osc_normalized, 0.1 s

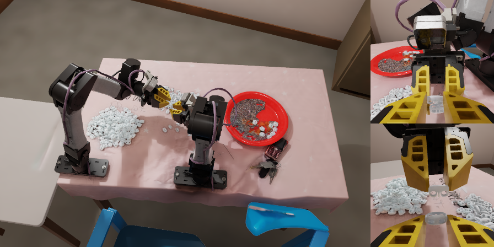R 234 -101 115, 32 94 -9, 95 -32 -1, 20. L 245 -76 152, -30 -95 -9, -95 30 1, 16. Camera -462 -222 1162, 52 6 -85, 10 -99 0

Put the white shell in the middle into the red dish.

[-0.004, 0.005, 0.008, 0.006, 0.000, 0.007, 0.73, 0.003, -0.001, 0.000, 0.000, 0.000, 0.000, 0.78]
